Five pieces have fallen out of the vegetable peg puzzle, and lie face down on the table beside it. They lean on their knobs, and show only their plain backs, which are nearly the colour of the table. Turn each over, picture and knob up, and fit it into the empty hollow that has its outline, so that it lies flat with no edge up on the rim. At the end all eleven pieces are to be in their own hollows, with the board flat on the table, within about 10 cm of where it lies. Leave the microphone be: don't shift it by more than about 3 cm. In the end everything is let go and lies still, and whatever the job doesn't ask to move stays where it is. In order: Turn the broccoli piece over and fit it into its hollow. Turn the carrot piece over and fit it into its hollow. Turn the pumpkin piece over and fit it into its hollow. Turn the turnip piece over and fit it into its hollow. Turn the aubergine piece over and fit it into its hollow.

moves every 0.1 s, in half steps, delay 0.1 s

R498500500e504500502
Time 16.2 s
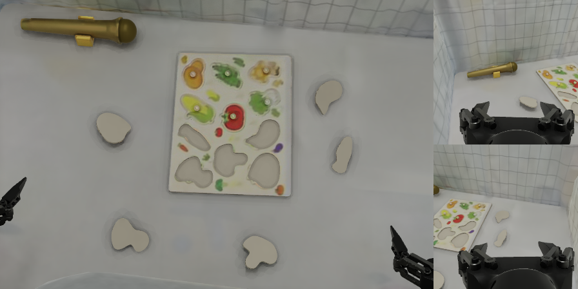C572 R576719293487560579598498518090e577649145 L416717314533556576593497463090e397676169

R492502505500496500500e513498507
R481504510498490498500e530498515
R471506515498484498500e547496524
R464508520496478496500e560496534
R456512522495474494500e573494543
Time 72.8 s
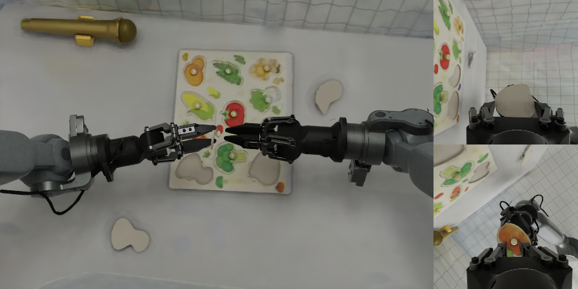C572 R503734333400504509491442419024e602660275 L500733332598501519500400500069e385657301

R478498498
R478496502
R480496500
R484494498502498502477
R488494499502498502477
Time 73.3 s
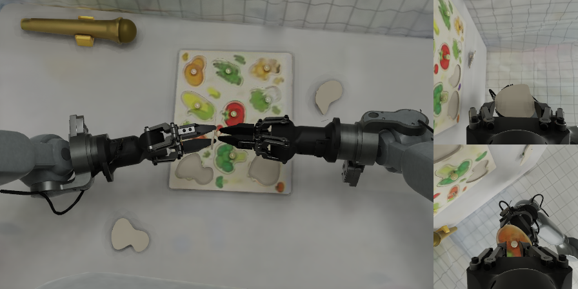C572 R500734333400503509491442419020e601661275 L500733332598501519500400500069e385657301

R490494499500498502485
R492496501500498500492
R492496501500498500492
R492496501500498500492
R494498499
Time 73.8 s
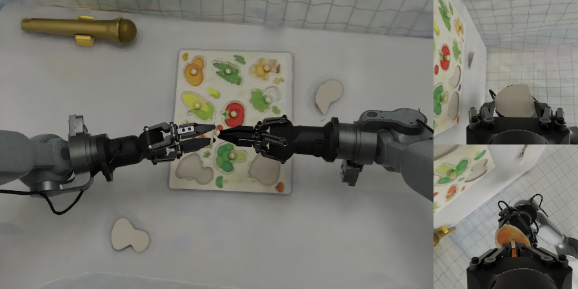C572 R499734333400503508491442419010e601661276 L500733332598500520500400500069e385657301

R494498499
R496498498
R496498498
R496498498
R496498498
R496498498
R496498498
R496498498
R496498498
R496498498
R496498498
R496498498
R496498498 L502500498498502500517
R496498498 L502500498498502500517
R496498498 L504500498500500500514
hold
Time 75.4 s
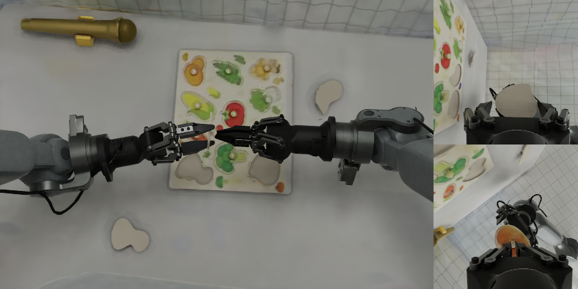C572 R498733332400503507492442419010e600661276 L500733332598501519501400501082e385657301

R506502501
R504502502
R504502502
R504502502 L496500500
R504500502 L492500501
R516502500 L480500496
R530504497 L469500491
R542512496507494491492 L456504480504506504500
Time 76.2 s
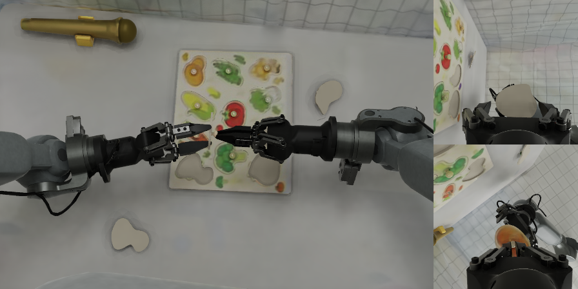C572 R499733332400502507493442419010e600660276 L497733331598501519500400501084e383656300

R548520493512486483492 L449504475511512509500e463484475
R546522498516480476492 L443506469520516516493e457474474
R542524498517478472492 L441506468526518518493
R534524497519474472492 L448506463526520518494
R526524495520474474492 L448510463526522520500
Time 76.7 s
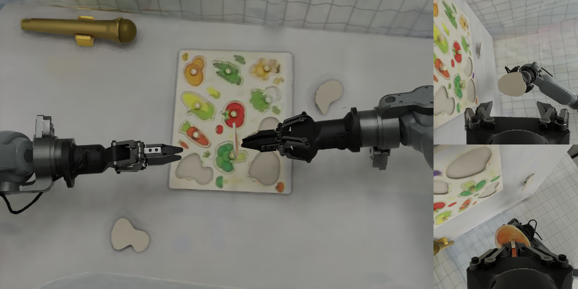C572 R510739330402520493496453412010e601655278 L484736323599510507511402485078e375650295

R520524496520474474492 L454510462526522520500
R518526496518474474492 L457510466526520520500e472466479
R514524499518474474492 L462510463526522520500e472468477
R512526499519474472492 L465508469526522520500
R510524495519474472492 L471506473528522517500
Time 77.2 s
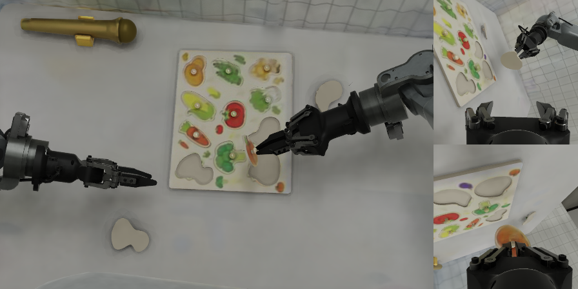C572 R517746328413545478507467406010e598647284 L473740313595529491523411460077e369641291

R505520493518472474492 L471510469526522518500
R505520493518472474492 L473512468526522520500
R504520496518474474492 L475510472526522520500
R501518494518474474492 L477508474526522518500
R501518494518472474492 L479510474526522518500e482478478
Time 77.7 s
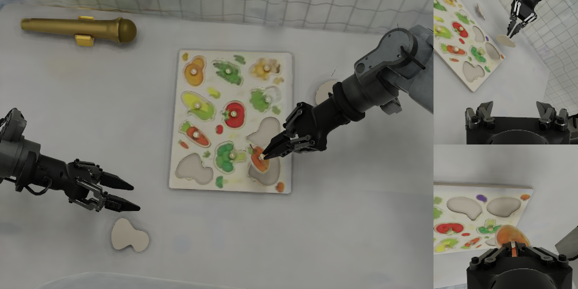C572 R521753328433568470521480404010e593637290 L465744305585549481527429435077e365633288

R499518494518472474492 L482512476526522518500e482482476
R499518494517472472492 L486508477526520518500
R499516492515472472492 L488506481526522518500
R497514494516472474492 L488510477524522520500
R497516494518472474492 L488512479524522520500
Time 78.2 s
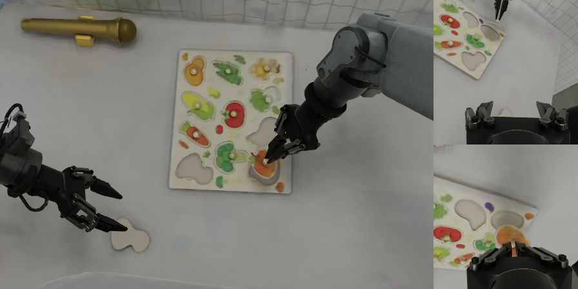C572 R523758327458586470538487409010e586627296 L459749300570568480523451416077e362627284

R497516494517472472492e444454528 L490510477524524518500
R497514492517472472492e438456526 L490512481526524518500
R497512494517472472492 L492512483526524520500
R497512492516472474492 L494512480524524520500
R497512492515472472492 L496510482524524518500e507496507
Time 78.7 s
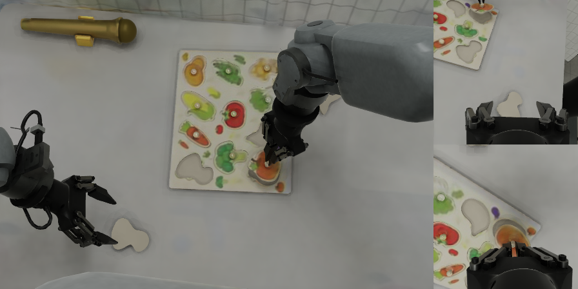C572 R524762327486597479555490417010e574618301 L455753297552584485511476404077e363623285

R497514494516474474492 L496512484524522518500e507502511
R493512493514474479492e453494515 L501512488524522518500
R497512492507484487492e479508508 L503512486524524520500
R491512491502494496492 L501514486524524520500
R498508496 L500514484524524518500
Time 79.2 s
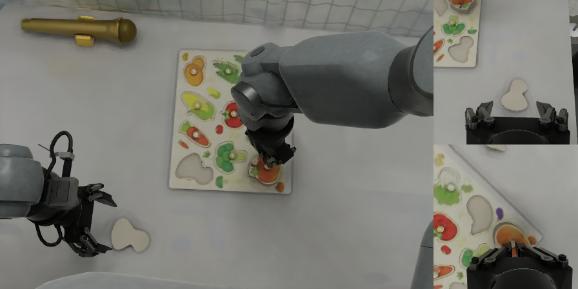C572 R524765327505599489566488426010e564616304 L453757296534594498494500400077e368622291

R496504498 L501512486522524518500
L501508486513514511500e544492542
L503508492513514511500e553490547
Re508508499 L496510498518518516500
Re508508499 L501506492511514511500
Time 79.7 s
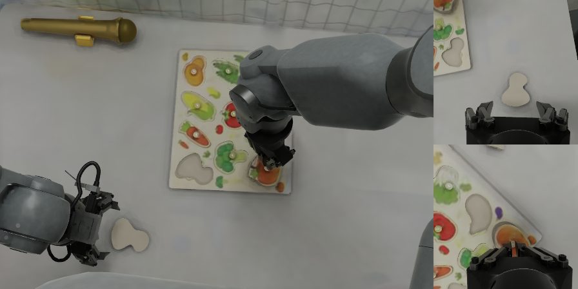C572 R524766327506599489566488426010e564617304 L452760295521597511477516404077e379622301

L505508491506508503500e545494532
R506500499 L504510500506506503500e554488535
R506500499 L498506498502504504500
L498502500
hold
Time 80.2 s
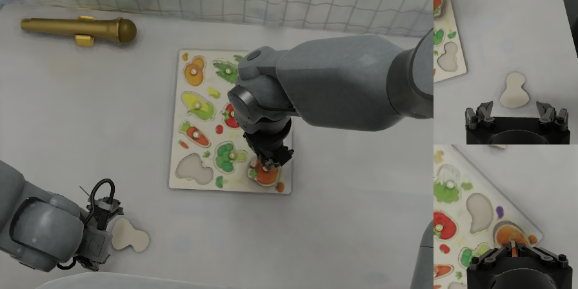C572 R524766327506599489566488426010e565618304 L453761294518597515470520407077e388622308

hold
hold
hold
R500508500
R500514500
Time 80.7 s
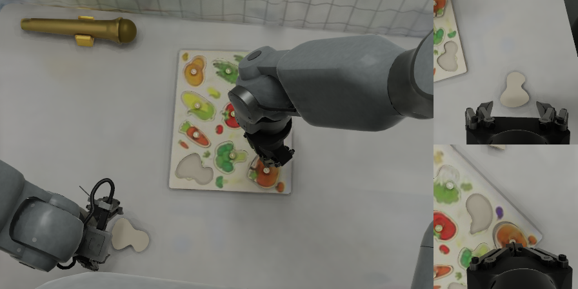C572 R524766327506599489566488426000e565618304 L453761294517597515470520407077e388622308

R500516502
R500500500500500500509
R500500500
hold
hold
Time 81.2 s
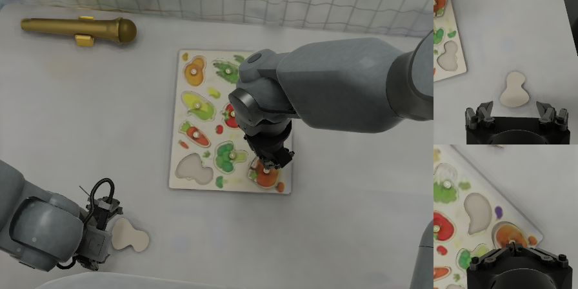C572 R524768326506599489566488426000e565619304 L453761294517597515470520407077e388621308

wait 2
R500488502502502500490
R498476502504502500500
R496470502506502499500
R496470502506504499500
R496472500506504499524
